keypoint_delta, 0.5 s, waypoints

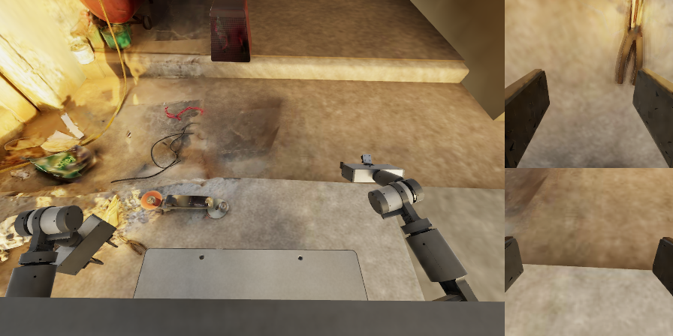R 390 671 460, 1 70 72, 100 0 -1, 86. L -490 769 166, -1 100 0, 46 0 89, 54. Base. Camera 895, 0 83 56, 100 0 0

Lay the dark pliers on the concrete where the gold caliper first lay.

R500500500500500500500500500 L499499498503499505499499497 B500500500
